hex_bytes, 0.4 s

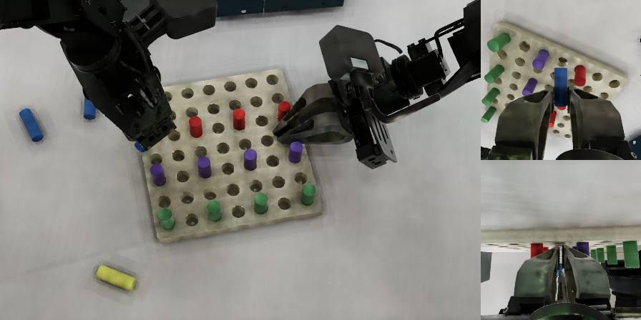R 52 674 344, -82 55 -15, 17 -2 -99, 2. L -94 628 328, 23 97 -3, -55 15 82, 12. Camera 702, 0 91 42, 100 0 0

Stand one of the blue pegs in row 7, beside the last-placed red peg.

7FA8007FC800800800F906CE7FA80485B6578BDFFF
